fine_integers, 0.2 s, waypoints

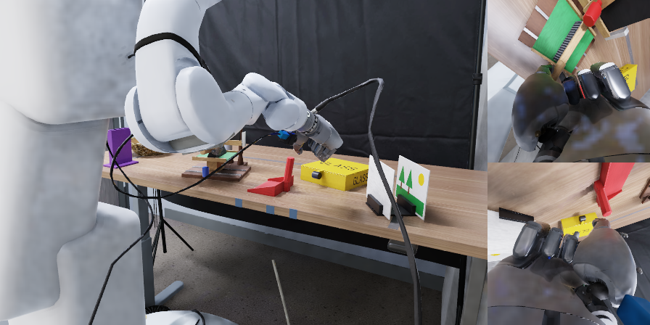R 384 -288 132, 47 42 -77, -60 80 7, 40, tips -49 -141 237, -46 -189 237, -20 -146 137, 1 -147 132, 19 -153 122. L 383 45 105, 32 37 -87, 25 -92 -30, 16, tips -32 157 230, -32 182 231, -8 146 136, 12 148 131, 31 154 121. Camera -554 -615 336, 85 48 -23, 50 -87 1
38360,-28752,13173,-7540,23754,3602,4041,-4934,-14091,23672,-4580,-18895,23651,-2032,-14574,13701,57,-14677,13221,1946,-15342,12186,38333,4505,10531,-27327,-2714,-5129,1630,-3203,15652,22995,-3168,18237,23148,-787,14618,13647,1247,14778,13058,3105,15351,12069

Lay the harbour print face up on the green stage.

38223,-32254,14179,-7385,24667,2964,3933,-4962,-14022,23687,-4562,-18847,23642,-2031,-14573,13702,55,-14681,13216,1946,-15342,12186,38275,4597,10534,-27322,-2706,-5118,0,-3203,15652,22995,-3170,18239,23148,-793,14629,13634,1244,14784,13051,3105,15351,12069
